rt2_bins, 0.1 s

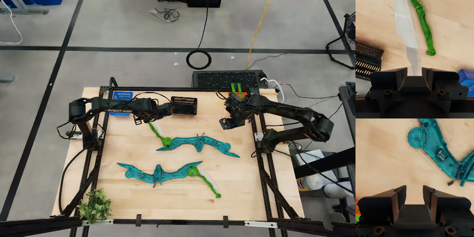R 81 -265 97, -12 22 -97, -36 90 24, 23. L 143 141 97, 40 0 -92, -27 96 -12, 26. Camera -299 12 1035, 42 0 -91, 1 -100 1

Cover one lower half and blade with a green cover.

0 138 124 128 128 123 124 181 124 132 126 127 127 133 255
